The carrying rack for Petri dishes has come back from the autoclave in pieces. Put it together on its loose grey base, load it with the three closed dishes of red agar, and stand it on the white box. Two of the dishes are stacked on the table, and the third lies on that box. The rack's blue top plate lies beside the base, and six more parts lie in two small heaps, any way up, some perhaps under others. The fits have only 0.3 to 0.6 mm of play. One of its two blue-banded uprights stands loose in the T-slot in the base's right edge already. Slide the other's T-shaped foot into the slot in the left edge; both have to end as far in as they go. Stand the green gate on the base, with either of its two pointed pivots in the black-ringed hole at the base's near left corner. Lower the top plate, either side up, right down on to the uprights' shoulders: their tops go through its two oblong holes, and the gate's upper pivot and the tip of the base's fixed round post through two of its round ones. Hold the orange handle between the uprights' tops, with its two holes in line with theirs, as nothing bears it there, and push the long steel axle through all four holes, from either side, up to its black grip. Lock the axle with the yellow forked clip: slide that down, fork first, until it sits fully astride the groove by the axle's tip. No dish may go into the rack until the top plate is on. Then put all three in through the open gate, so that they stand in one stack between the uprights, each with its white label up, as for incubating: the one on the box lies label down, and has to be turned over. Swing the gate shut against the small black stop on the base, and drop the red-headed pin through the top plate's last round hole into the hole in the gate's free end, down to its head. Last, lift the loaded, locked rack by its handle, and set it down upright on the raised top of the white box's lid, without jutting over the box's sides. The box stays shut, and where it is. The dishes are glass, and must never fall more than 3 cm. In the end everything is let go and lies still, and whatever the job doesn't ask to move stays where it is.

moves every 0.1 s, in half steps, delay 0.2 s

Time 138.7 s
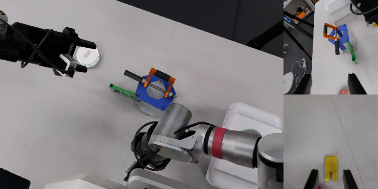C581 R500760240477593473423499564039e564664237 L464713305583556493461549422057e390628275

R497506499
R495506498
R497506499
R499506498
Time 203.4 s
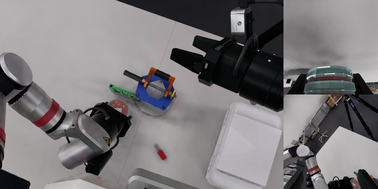C581 R517653294417531546552571548087e604640211 L481759274524587544413499550072e427663278

L529500492500498500490
L533500491499496498490
L533500492
L531500491499496498490
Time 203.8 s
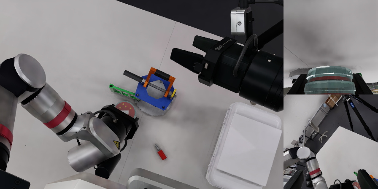C581 R517653294417531546552571548087e604640211 L486759273524587544413499549072e434664278

L531500491e537502497
L531500491e538500499
L528498494500500500490
L517500494
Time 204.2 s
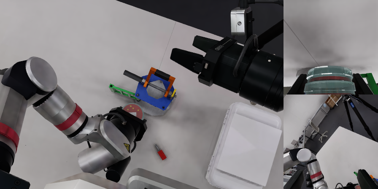C581 R517653294417531546552571548087e604640211 L492759272524587544412500547072e439665277

L515500501
L515500507500498500490
L520500508
L519500506
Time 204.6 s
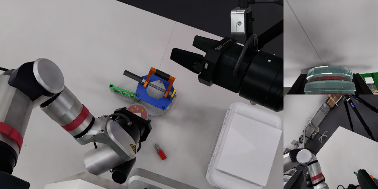C581 R517653294417531546552571548087e604640211 L494759272522587544411499546072e442665277

L517500505e520494503
L517500505e522492503
L514500504
L511500502
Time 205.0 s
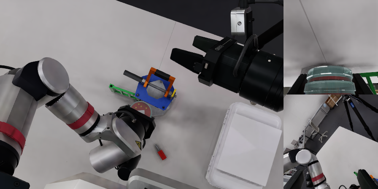C581 R517653294417531546552571548087e604640211 L497759274522587544411499546072e445664277

L511500502
L511500502
L511500502499498498490
L511500502
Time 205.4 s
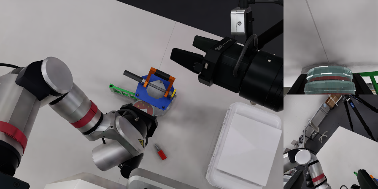C581 R517653294417531546552571548087e604640211 L498759275522587544411499546072e446664277

L511500502
L511500502
L513500502
L513500502e517494500
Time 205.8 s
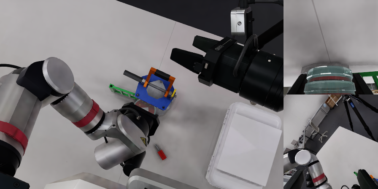C581 R517653294417531546552571548087e604640211 L500760276522587545411500545072e447664277

L511500502e518494502
L510500503
L508500499
L506500498
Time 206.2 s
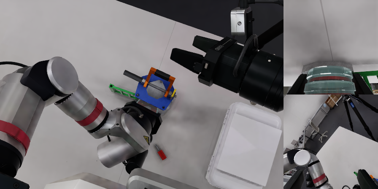C581 R517653294417531546552571548087e604640211 L501760277522587545411500545072e449663277

L505500496
L504500499
L504500499
L503498497
L503498497
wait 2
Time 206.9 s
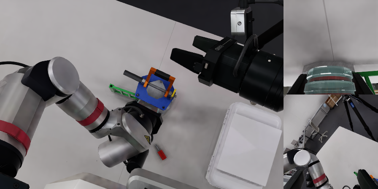C581 R517653294417531546552571548087e604640211 L502760276522587544411500545072e450663277

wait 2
L501502502
L501506504
L501506504
L500506500
L499506498
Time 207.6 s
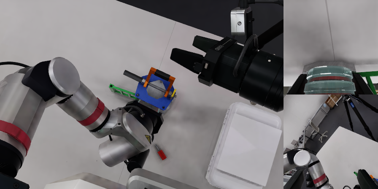C581 R517653294417531546552571548087e604640211 L502760277523587545411500545072e450663277

L499506498
L499506498
L497506499
L497506499
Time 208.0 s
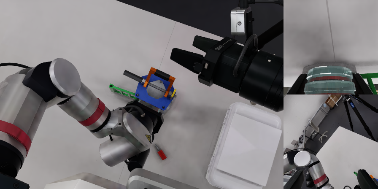C581 R517653294417531546552571548087e604640211 L503761277523587545411500545072e450663277

L497506499
L500500500
hold
hold
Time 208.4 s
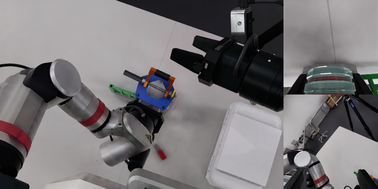C581 R517653294417531546552571548087e604640211 L503761277523587545411500545072e450664276

hold
hold
L500500500500500500514
L501500502500500500511
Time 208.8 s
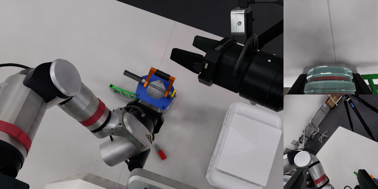C581 R517653294417531546552571548087e604640211 L503761277523587544411500545072e450664277

L500500500500500500508
L498502501
hold
hold
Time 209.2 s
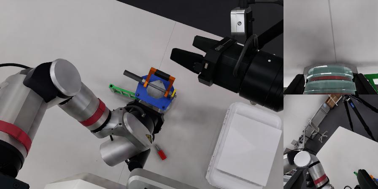C581 R517653294417531546552571548087e604640211 L503761277523587544411500545081e450664276

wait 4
L489500476e501504496
L468498433e505510490
L462498418e506512487
L481500452e504506492
L498500488
L503498497
